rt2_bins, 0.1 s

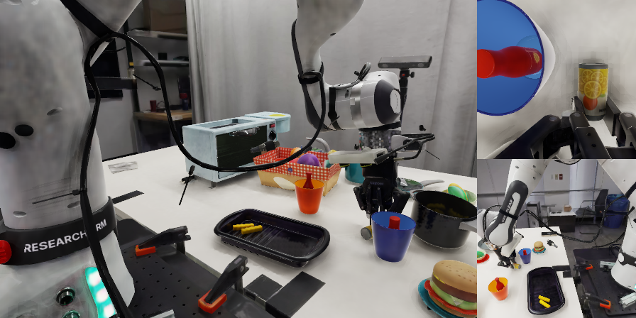R 567 -186 20, -21 -16 -96, 33 92 -23, 25. Camera -70 -396 360, 66 70 -27, 71 -70 -4

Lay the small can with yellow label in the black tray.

0 128 133 136 128 128 128 255
